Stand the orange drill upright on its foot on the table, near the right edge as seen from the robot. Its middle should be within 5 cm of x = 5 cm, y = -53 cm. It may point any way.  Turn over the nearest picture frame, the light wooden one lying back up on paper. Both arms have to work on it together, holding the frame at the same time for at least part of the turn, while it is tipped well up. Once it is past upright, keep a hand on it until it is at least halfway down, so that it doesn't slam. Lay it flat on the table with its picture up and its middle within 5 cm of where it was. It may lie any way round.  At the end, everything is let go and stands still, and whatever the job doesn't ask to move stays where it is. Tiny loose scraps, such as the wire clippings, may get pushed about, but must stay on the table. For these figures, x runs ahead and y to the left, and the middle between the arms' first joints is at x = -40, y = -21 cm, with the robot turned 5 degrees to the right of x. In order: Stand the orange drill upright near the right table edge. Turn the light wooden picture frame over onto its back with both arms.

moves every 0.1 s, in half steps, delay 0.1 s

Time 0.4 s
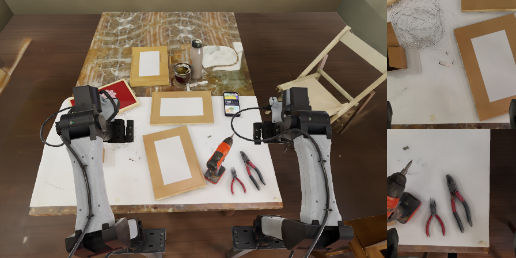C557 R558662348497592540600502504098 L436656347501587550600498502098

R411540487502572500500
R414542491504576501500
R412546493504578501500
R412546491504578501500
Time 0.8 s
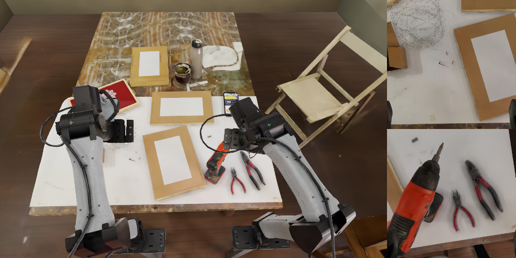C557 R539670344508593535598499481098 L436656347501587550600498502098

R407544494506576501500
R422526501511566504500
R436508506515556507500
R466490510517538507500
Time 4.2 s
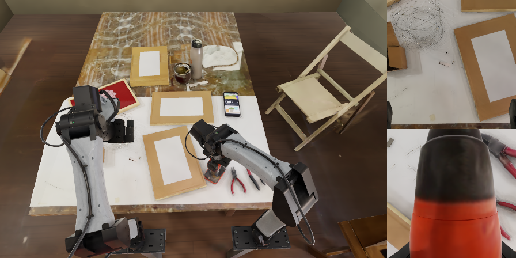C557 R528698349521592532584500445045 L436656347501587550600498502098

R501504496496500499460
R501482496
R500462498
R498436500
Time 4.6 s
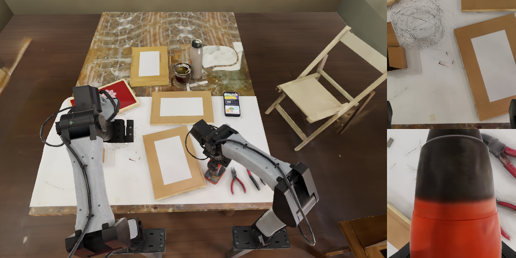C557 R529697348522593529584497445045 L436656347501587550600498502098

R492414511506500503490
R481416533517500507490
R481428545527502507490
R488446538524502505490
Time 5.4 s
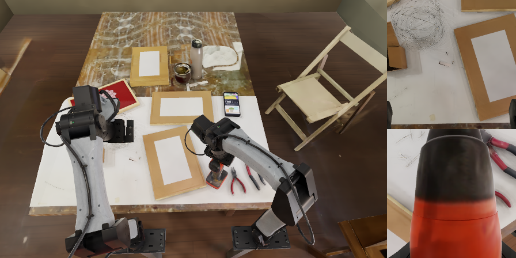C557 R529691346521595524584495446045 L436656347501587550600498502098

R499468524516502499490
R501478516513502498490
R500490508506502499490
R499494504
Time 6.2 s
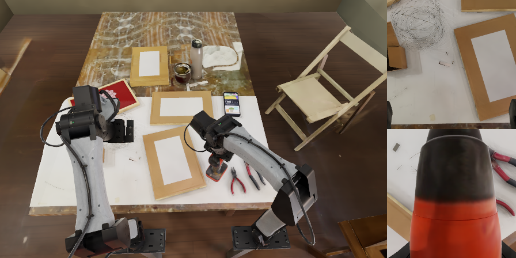C557 R529687349522593530584498445045 L436656347501587550600498502098

R513498517
R526500532
R547500560
R562502577498494502490
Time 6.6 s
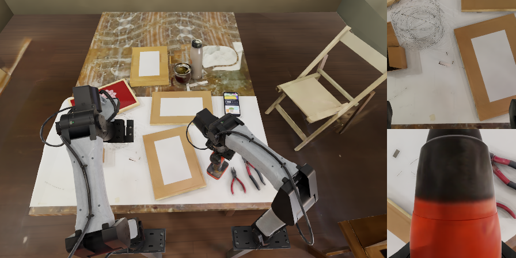C557 R533687353522593531581500442045 L436656347501587550600498502098

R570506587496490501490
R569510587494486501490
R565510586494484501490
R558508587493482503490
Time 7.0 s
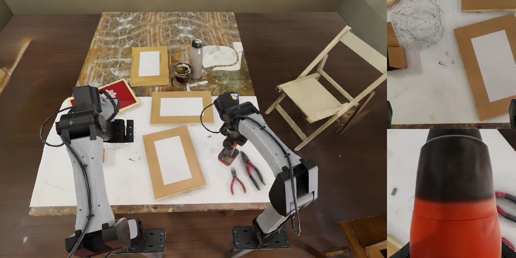C557 R547687368523592531579500439045 L436656347501587550600498502098

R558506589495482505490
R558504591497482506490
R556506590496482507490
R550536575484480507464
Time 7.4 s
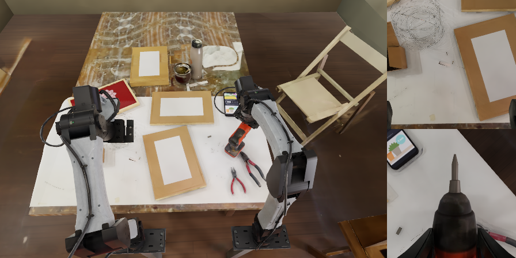C557 R561678386524588541579506439001 L436656347501587550600498502098

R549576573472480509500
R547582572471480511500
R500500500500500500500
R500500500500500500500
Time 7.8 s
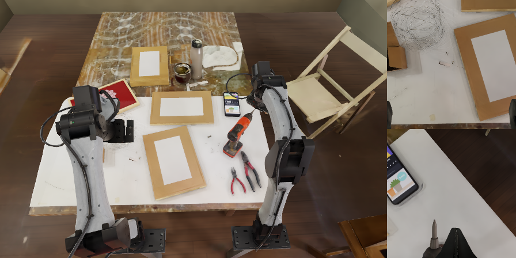C557 R574679399528588538579502439000 L436656347501587550600498502098

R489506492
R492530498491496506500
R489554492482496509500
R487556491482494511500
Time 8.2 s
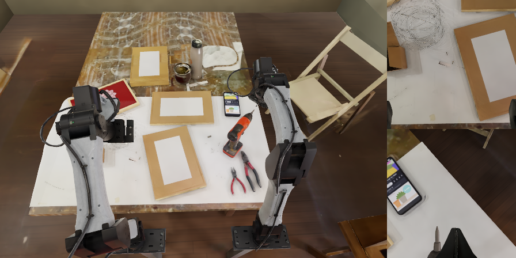C557 R573673399531584544579504438000 L436656347501587550600498502098

R487558493484494511500
R487560493482494511500
R483560493482494511500
R483554495484494509500
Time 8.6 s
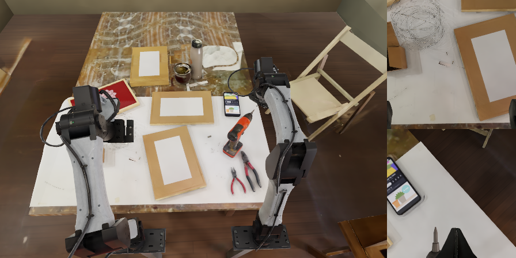C557 R573674399530586542579503438000 L436656347501587550600498502098

R487542493488494508500
R493522496493496505500
R496506499
hold
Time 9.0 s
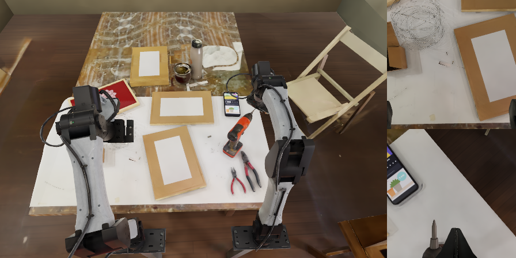C557 R571680398526589538580503439000 L436656347501587550600498502098

hold
hold
R483498484498500500540
R463496468496500499540
R436494443494502501540
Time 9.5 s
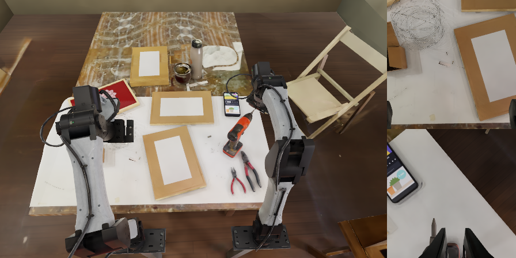C557 R570681396525590535580501440039 L436656347501587550600498502098

R407482423496504501540
R397466412502508502540
R401456413506510503530
R426462428507514504515
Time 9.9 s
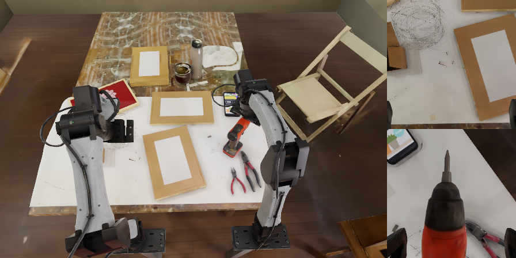C557 R553682383523593527582496443093 L436656347501587550600498502098

R448470445508514502505
R476476469508514500500
R493476484510512500500
R504474493510510500500
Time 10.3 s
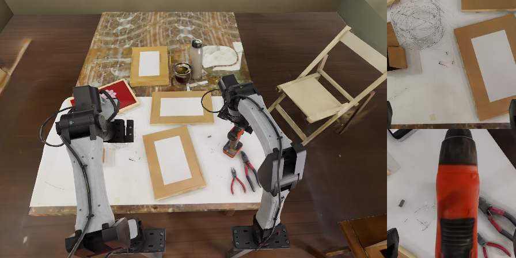C557 R546682377523594525580496440097 L436656347501587550600498502098

R504476493511506498500
R503476494511504498500
R503476494511504498500
R503478496508504500500
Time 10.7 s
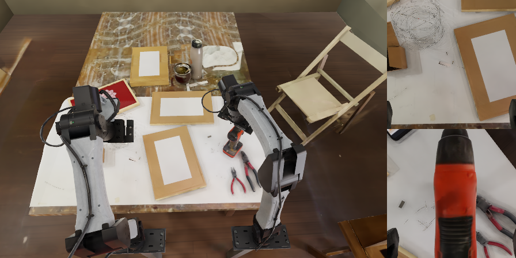C557 R546680376524594526579497439097 L436656347501587550600498502098

R500486498506502499500
R500494500
hold
hold
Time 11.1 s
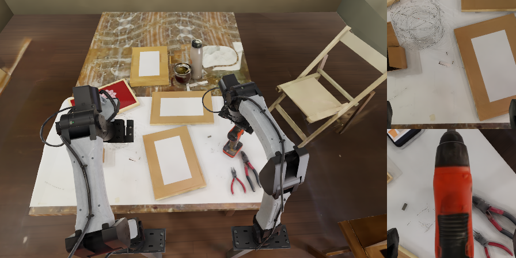C557 R546678376525593528578498438097 L436656347501587550600498502098

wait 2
R505518505
R510536510
R518558514
R524572515
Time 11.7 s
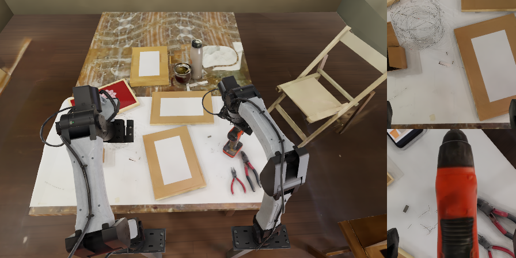C557 R546683377524592530578500438097 L436656347501587550600498502098

R531576516496496499500
R533578517494494499500
R524558511494494499500
R517540505494494501500
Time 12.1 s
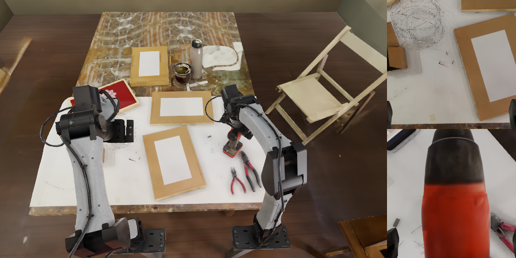C557 R551695380525592531578499437097 L436656347501587550600498502098

R507524504494494501479
R506518503494496501479
R504514503495496503489
R504514503495496503500
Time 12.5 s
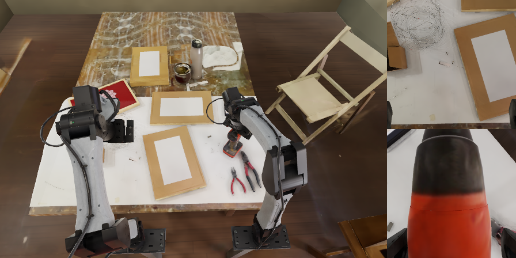C557 R551697380525592531579499438077 L436656347501587550600498502098

R504514503495496503500
R504512503495496503500
R502510502496498501460
R500510500496498501460
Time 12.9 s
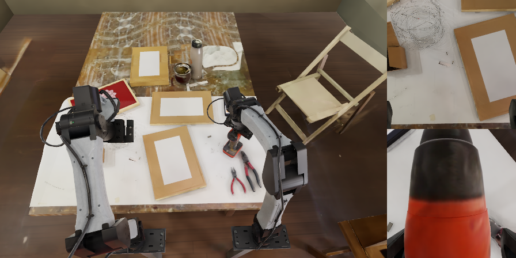C557 R552697381524592530579499439056 L436656347501587550600498502098

R498510500498498502460
R500508498496500499460
R502508498496500499460
R502508498496500499460
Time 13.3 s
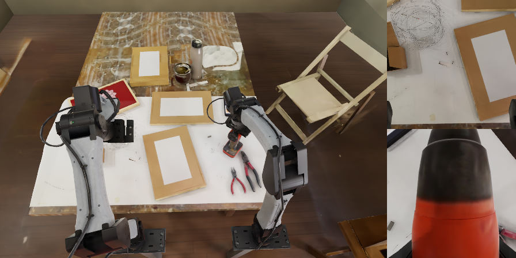C557 R551697381523592531580500440045 L436656347501587550600498502098

R500488498
R500468498
R500442502
R500416500
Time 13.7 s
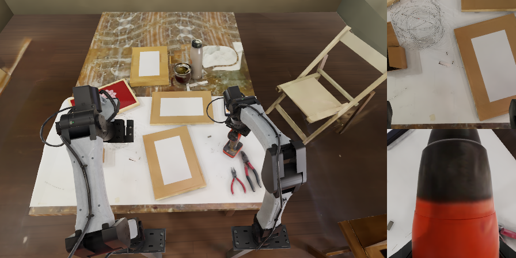C557 R551697381524593527580498440045 L436656347501587550600498502098

R500418510510502500490
R500422522520502500490
R502426529527502499490
R504424529527502497490
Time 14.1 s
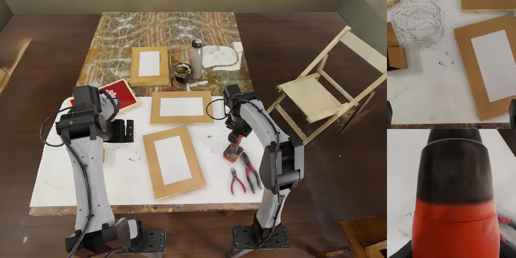C557 R551696377522596518580492441045 L436656347501587550600498502098

R504424529527502497490
R504424529527502497490
R505430525525502497490
R507444518521502496490
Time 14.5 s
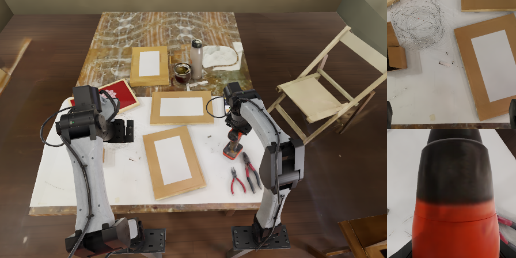C557 R551693379522595521580495440045 L436656347501587550600498502098

R507458507517502497490
R504466503513502498490
R502474502510500500490
R499486504
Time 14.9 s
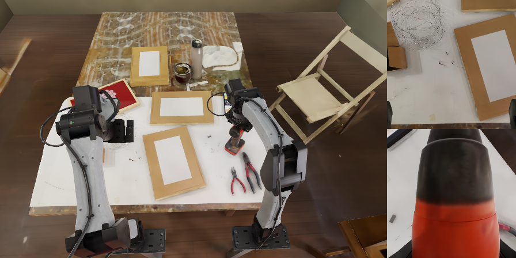C557 R552688380524593527579497439045 L436656347501587550600498502098

R499496504
hold
hold
hold
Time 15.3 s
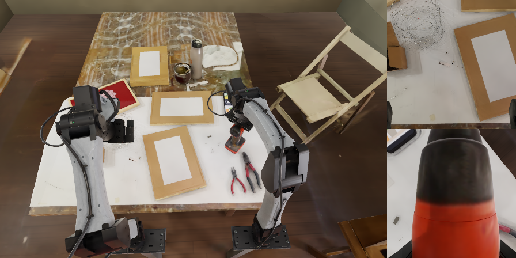C557 R552687381524593529579498439045 L436656347501587550600498502098

R513504515
R529506528498500502490
R556508556
R580518579493498503490
R590536589487496502490
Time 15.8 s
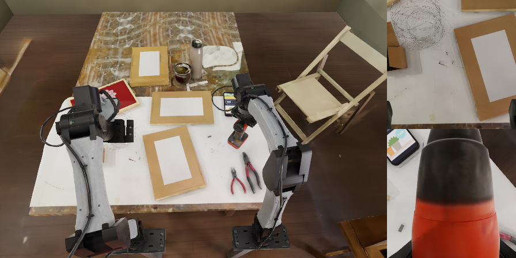C557 R560683388523592533578503437045 L436656347501587550600498502098

R589550587483492503490
R561550565483490505490
R534544545485488505490
R508550524489488506490
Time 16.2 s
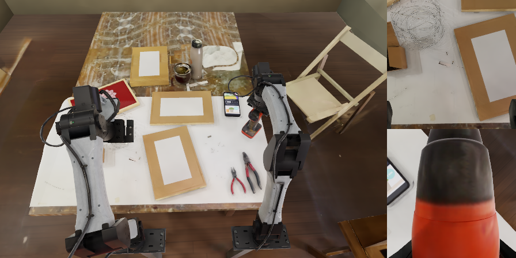C557 R576686400526592529576499435045 L436656347501587550600498502098

R489562512490488508490
R484572507490490508490
R485582495486494509490
R487582485480494506490
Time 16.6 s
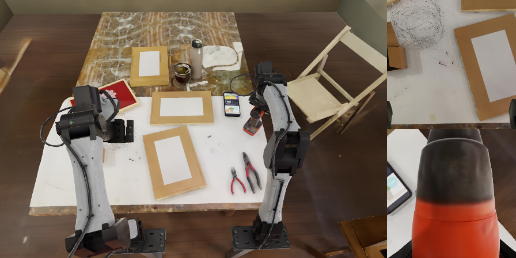C557 R576689403525592531578500438045 L436656347501587550600498502098

R488576487482494507490
R490570490485496505490
R489572486482496507490
R489566484482496507490
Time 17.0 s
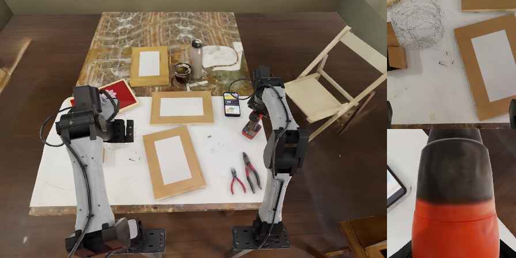C557 R575693402524592530578499438045 L436656347501587550600498502098

R491558486482496507490
R490552490485496505490
R487550491487496506490
R489550492487496506490
R490550490487496506490
R490548490487496506490
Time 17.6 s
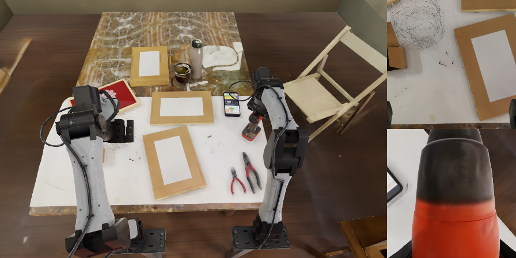C557 R575696401524593528579498438045 L436656347501587550600498502098

R491540492489498506490
R495528495491498504490
R493528495493498505490
R498512498496500501540 L501512506501498496500
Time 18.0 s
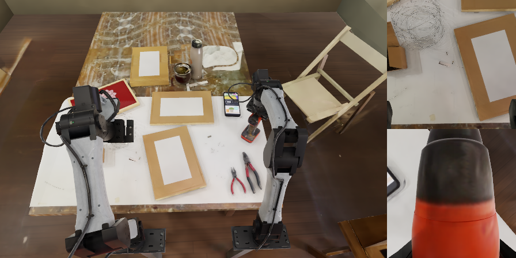C557 R575697401523594526579498439045 L436656347501587550600498502098

R504498501500500498540 L500526512502498490500
R504498501500500498540 L502552523502496482491
R502498498500500498511 L505566527501494472491
R494480487498500498506 L511570529503492466490
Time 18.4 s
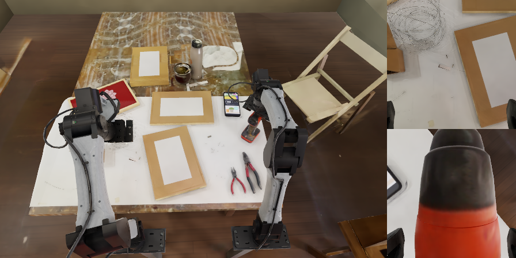C557 R575697402523593528579498439092 L434663351504586550600493504090

R489460475500500500500 L513570529503492462494
R471418451 L514572531504492460491
R451376437508500500500 L514572531504492460493
R421366427512496500500 L516576532502492458490
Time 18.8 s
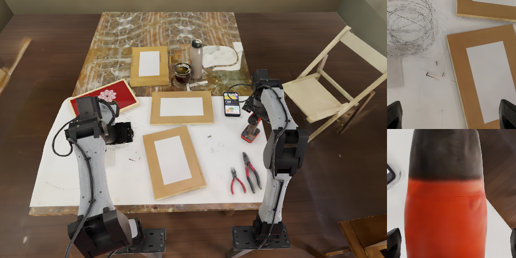C557 R572691395523595523581495441093 L434675357514583554597479507078

R406380420514492501500 L516580532500492457493
R398434447504478503500 L516580532500492457491
R398480478495464503500 L516578532500492457494
R402524503489454504500 L516578532500492457490
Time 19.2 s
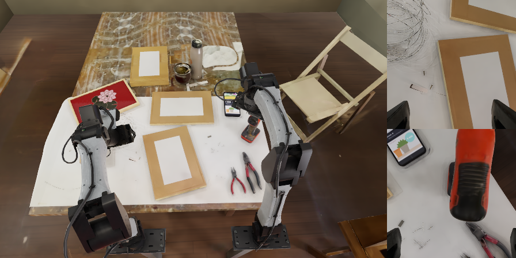C557 R555676387518593532587500451093 L435688364525579557592463511066

R398546512485444505500 L517578530498492457493
R392580520481438504494 L517578526499490455490
R388600519480434506494 L520578524499490455493
R390622511479434504489 L525578519499490453490
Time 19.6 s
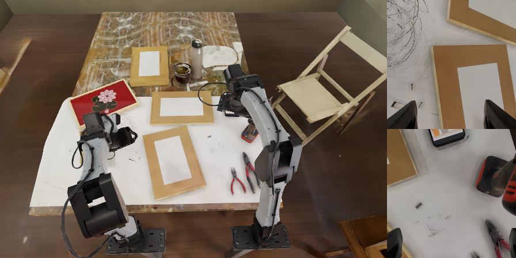C557 R539683393506594534598501478088 L435702371534572560585448513053

R396642502475434503492 L528578516497492453493
R400656499473436501489 L533576509497492451490
R403658495473436501492 L536574505497492451493
R421634488475446501493 L533560496494492456493
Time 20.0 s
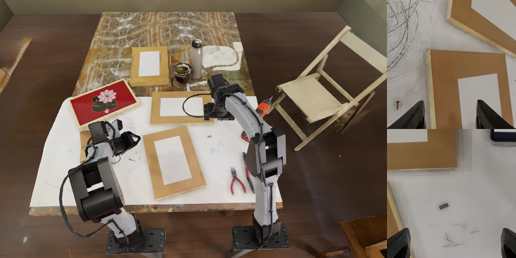C557 R525700397496596529600502506076 L438713375543564564575436514042

R436608483479456502500 L531546490493494462500
R463568482484472501500 L522522490495496473500
R479542482487484502500 L518508491496498479500
R489530482490492500500 L514502493497500485500
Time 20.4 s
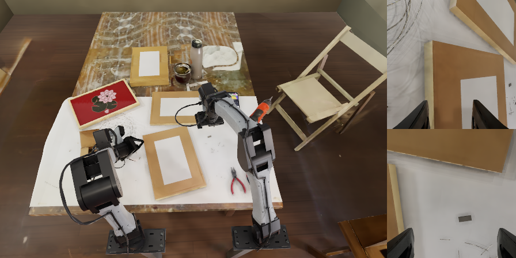C557 R516713398491597522597503526071 L441720375548559565565427518037

R491524482490494500500 L511502494498502487500
R493526482490496500500 L509504494498502489500
R493526482490496500500 L509504494498502491500
R493524482490498500500 L507504493497502493500
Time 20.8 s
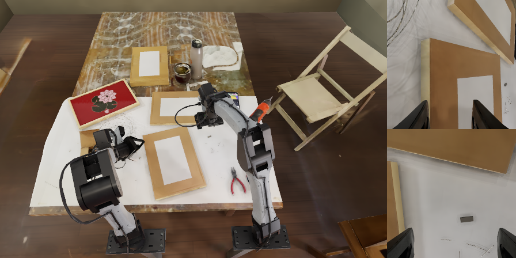C557 R515714398490597521596504528071 L442720375551557564563424518037

R497522485492498500500 L503502496
R500514488494500499500
R501506494
hold
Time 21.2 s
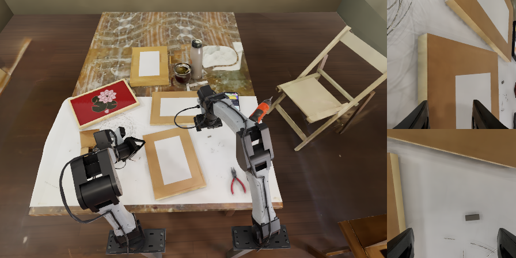C557 R515716396490598518596505529071 L442720375552556564561423518037

hold
hold
hold
hold
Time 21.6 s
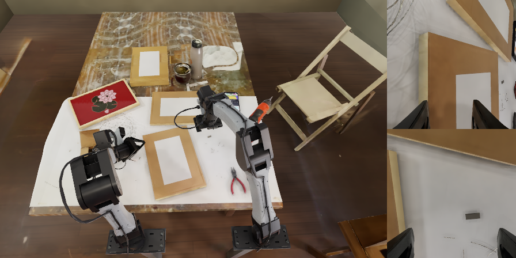C557 R515717396490598517596505529071 L442720374552557564561423519037

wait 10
R494524511502498498500 L493508505
R486550520503496494500 L488516508
R489572516504498493500 L492526509
R496578509502498488500 L498528512506500503500
R506568501502500488500 L504528509506502503500
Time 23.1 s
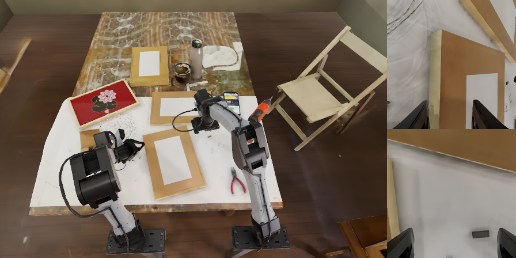C557 R511725399491598519595503530071 L441724375552557564561423519037

R511566494500500488500 L510534500
R510560490500500490500 L517534495
R508552489497500493500 L520530494
R506544489497502493500 L522522494
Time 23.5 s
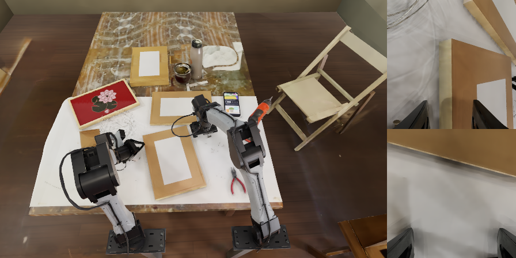C557 R511732400493597521595500531071 L440728377551556565561423518037

R507550483495502493500 L525520495
R504552480495502493500 L525516495
R501554474491500492500 L525514495
R502552470493500486500 L547508491497508493500
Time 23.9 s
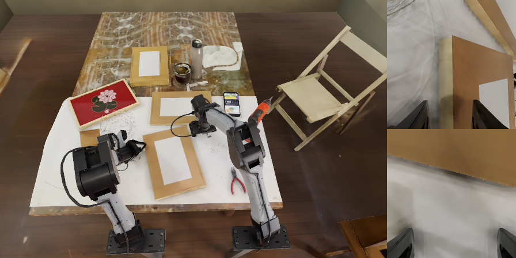C557 R510732401492597524595501530071 L442729377552556565561423518037

R502552470492500480500 L568502487496514487500
R470552455488494489500 L581494483498522479500
R440552443483488503500 L585486480501526476500
R403538424476478518500 L577472481505526476500
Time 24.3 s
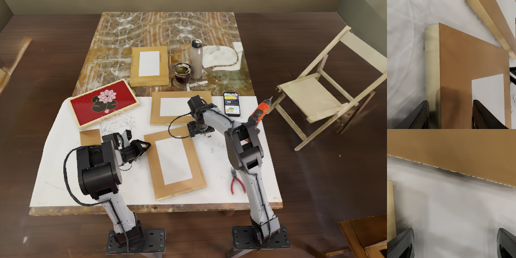C557 R508731401496596526595496530070 L448729377556554563559421516037

R364524402469470531500 L577460483507528477500
R368522407469472533500 L584434478506524481500
R373518410471472533500 L589408473507520485500
R380518413473472533500 L600376479504520493500
